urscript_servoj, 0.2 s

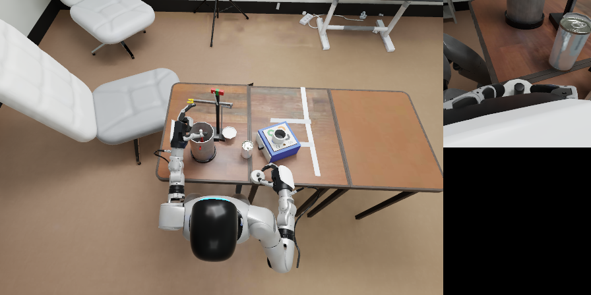R joints 47 -29 -12 -25 -16 2 15, 260 -190 51, 33 80 -50, 93 -36 4, 33, tips -20 112 170, -21 157 175, -20 111 95, -39 113 88, -57 125 83. L joints 0 4 4 7 -10 -21 -10, 390 87 278, 22 -87 43, 82 41 41, 104, tips 4 71 174, 4 198 174, 13 112 98, 34 115 95, 53 125 92. Camera -173 -20 1067, 49 1 -87, 4 -100 0
servoj([0.8172, -0.5039, -0.2156, -0.4417, -0.2864, 0.0347, 0.2645]) # right
rq_move(175) # right
set_thumb([-0.020, 0.112, 0.170]) # right
set_index([-0.021, 0.157, 0.175]) # right
set_middle([-0.020, 0.111, 0.095]) # right
set_ring([-0.039, 0.113, 0.088]) # right
set_little([-0.057, 0.125, 0.083]) # right
servoj([-0.0037, 0.0710, 0.0689, 0.1285, -0.1662, -0.3674, -0.1748]) # left
rq_move(0) # left
set_thumb([0.004, 0.071, 0.174]) # left
set_index([0.004, 0.198, 0.174]) # left
set_middle([0.013, 0.112, 0.098]) # left
set_ring([0.034, 0.115, 0.095]) # left
set_little([0.053, 0.125, 0.092]) # left

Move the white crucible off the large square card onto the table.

servoj([0.8622, -0.5293, -0.2922, -0.5264, -0.2457, 0.0352, 0.2896]) # right
rq_move(152) # right
set_index([-0.021, 0.156, 0.175]) # right
